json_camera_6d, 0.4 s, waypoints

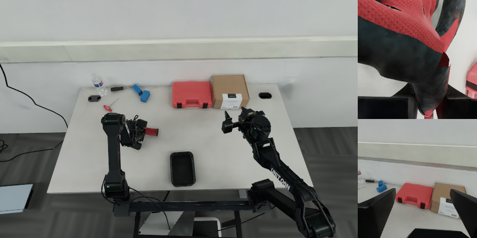R 251 -36 878, -29 -70 65, 96 -25 16, 78. L -225 86 1267, 25 -13 96, 28 -94 -20, 9. Camera 1165, 0 -52 -86
{"right": {"position": [0.251, -0.036, 0.878], "rotation": [-0.050, -0.665, -0.745, 0.955, -0.250, 0.159], "gripper": 0.078}, "left": {"position": [-0.225, 0.086, 1.267], "rotation": [-0.929, -0.315, 0.195, 0.278, -0.941, -0.195], "gripper": 0.009}}

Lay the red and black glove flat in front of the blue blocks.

{"right": {"position": [0.250, -0.036, 0.878], "rotation": [-0.049, -0.665, -0.745, 0.954, -0.252, 0.162], "gripper": 0.080}, "left": {"position": [-0.225, 0.087, 1.268], "rotation": [-0.929, -0.315, 0.195, 0.278, -0.941, -0.195], "gripper": 0.032}}
